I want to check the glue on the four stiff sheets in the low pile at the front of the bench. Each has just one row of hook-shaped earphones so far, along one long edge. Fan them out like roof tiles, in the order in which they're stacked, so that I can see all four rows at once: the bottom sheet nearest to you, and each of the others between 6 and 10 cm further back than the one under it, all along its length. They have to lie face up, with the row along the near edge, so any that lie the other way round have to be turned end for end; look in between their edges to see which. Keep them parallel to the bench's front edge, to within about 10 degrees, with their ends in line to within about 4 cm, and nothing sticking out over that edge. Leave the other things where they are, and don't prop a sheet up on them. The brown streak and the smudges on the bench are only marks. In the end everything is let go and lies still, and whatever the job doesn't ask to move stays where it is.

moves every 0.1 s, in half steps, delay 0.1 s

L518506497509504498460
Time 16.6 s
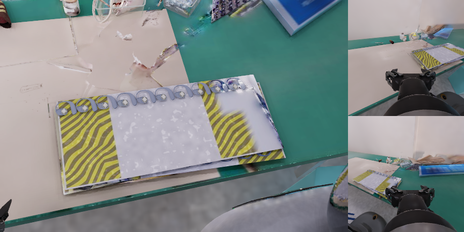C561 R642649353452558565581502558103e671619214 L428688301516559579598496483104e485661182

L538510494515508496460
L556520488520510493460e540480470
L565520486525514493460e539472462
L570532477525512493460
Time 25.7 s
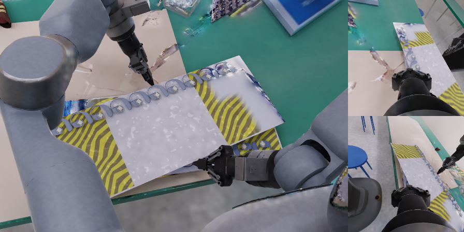C561 R537707327447579530499464593000e631584345 L512704381548584474506467406000e460613314

R540488562492494499500 L469500456511498482500e410492441
R538490566493494498500 L475498454518492491500e389476421
R534492565492494499500 L481494442519494495500
R530492563492496499500e537472469 L492492440519494495500
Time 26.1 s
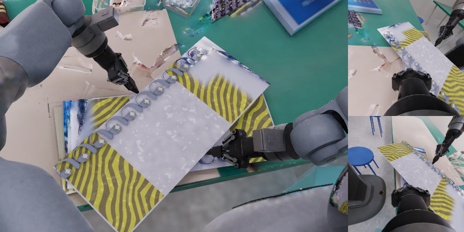C561 R546706334447583517492474596000e642572338 L502704374556581486509476403000e442612300

R524494567494496499500e530484477 L498492438519492498500
R518492567496496501500 L503492435520492500500
R513492570496496501500 L512492433520492500500
R506492571495496504500 L516492432518492501500
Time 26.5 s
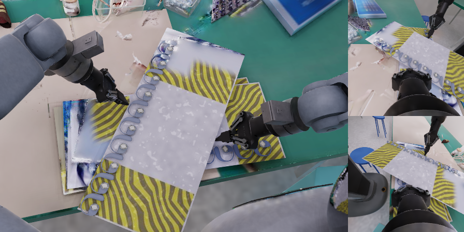C561 R552706343448585509487482598000e647568334 L496704364555583504520492402000e426610280

R499494571494496505500 L522490430517494502500
R494492568494496505500 L526488432517494502500
R483492566493496508500 L533488435515494503500e478504419
R477492563490494507500e487522515 L536490435515494506500e484504427
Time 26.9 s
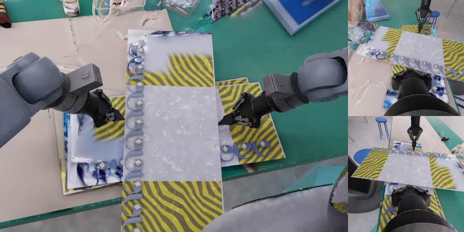C561 R554707355446584501484489598000e645568335 L495704353550584520529506404000e418608261

R472494559486490505500 L546488438512498503500
R466492558484488505500 L548488441508500504500
R457490556484486505500 L552488446507500502500
R452492552482486503500 L558486448508502501500
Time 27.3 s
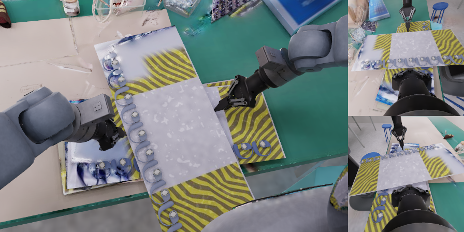C561 R552707365447584487478500597000e638572340 L497704342542586529534515407000e415608248

R444492545481486502500 L562488453510502500500
R440492540480484500500 L566486457512500499500
R433492531480484500500 L567484466513498500500
R431494525480484497500 L569482475514498499500
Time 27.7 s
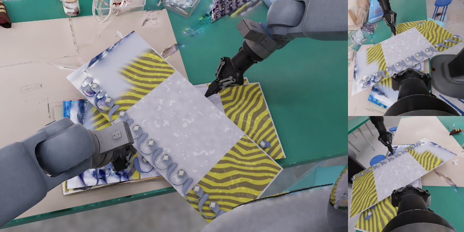C561 R545707375451582471469514594000e623580347 L505705332538586535536521409000e415608244

R431496515478484494500 L571482484516498498500
R429498509478484494500 L570482492519496498500
R427500500482486489500 L568480501523496500500
R430504493485490484500 L566480507524494502500
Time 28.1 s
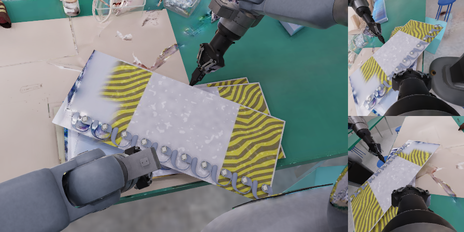C561 R535706382461581457462528588000e604592351 L516705326535583543540528413000e416612247

R432502484493494485500e424538493 L558482516521492504500
R441504479501498484500e452512494 L550482522519494505500
R456500478502498489500 L531480531516498508500
R464500472498496494500 L522486529509498506500
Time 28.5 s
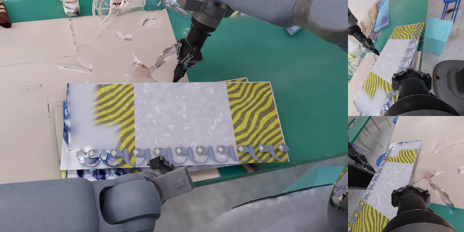C561 R524707383471586457465532588000e589598350 L529704324531580551542536417000e420614263

R482512476 L507496532508500504500
R493524478 L496508531508500501500e511484534
R501530479 L489518528508498501500e511482534
R500528480 L487518530508496504500
